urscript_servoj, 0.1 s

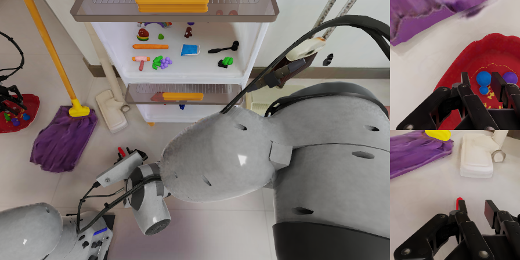R joints 63 41 13 -110 -129 132 -33, 277 287 53, 71 55 -43, 62 -79 1, 32. L joints 21 38 24 -98 -18 119 9, 463 781 66, -15 -17 -97, -67 74 -2, 36. Camera 66 3 711, 43 1 -90, 2 -100 -1
servoj([1.0961, 0.7210, 0.2294, -1.9237, -2.2550, 2.3011, -0.5808]) # right
rq_move(162) # right
servoj([0.3635, 0.6639, 0.4104, -1.7037, -0.3172, 2.0694, 0.1561]) # left
rq_move(151) # left

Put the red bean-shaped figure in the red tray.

servoj([1.0917, 0.6268, 0.2301, -2.0564, -2.2303, 2.2546, -0.5233]) # right
servoj([0.2703, 0.5213, 0.4395, -1.9027, -0.2658, 2.1118, 0.0848]) # left
rq_move(149) # left
